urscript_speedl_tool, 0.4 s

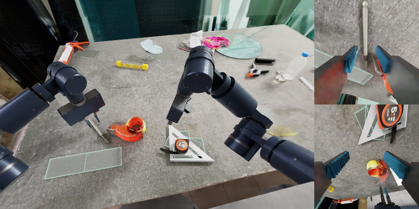R 66 530 362, -16 99 7, -38 0 -93, 69. L -302 606 376, 2 100 0, 73 -2 69, 36. Base. Head -11 52. Camera 681, 0 78 63, 100 0 0

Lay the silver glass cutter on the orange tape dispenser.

speedl(in_tool([0.000, 0.000, 0.000, 0.00, 0.00, 0.00]), a=5) # right
rq_move(68) # right
speedl(in_tool([0.012, -0.006, 0.089, 0.07, 0.02, -0.01]), a=5) # left
rq_move(154) # left
set_base([0.000, 0.000, 0.000])
set_head([0.00, 0.00])
